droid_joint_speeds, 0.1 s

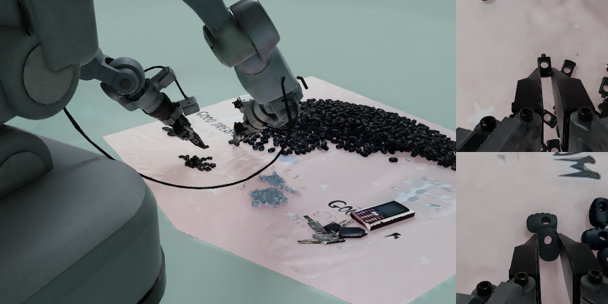R joints -25 78 -18 24 8 5 -39, 583 -67 16, 34 60 -72, 87 -50 0, 14. L joints 39 -67 39 -70 -34 22 -7, 479 -19 36, 51 -40 -76, -70 -70 -10, 8. Camera -604 -742 711, 76 45 -47, 51 -86 -1

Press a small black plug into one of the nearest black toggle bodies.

[0.01, 0.01, -0.01, 0.04, -0.02, -0.07, 0.00, 1.00, 0.00, 0.00, 0.00, 0.00, 0.00, 0.00, 0.00, 1.00]
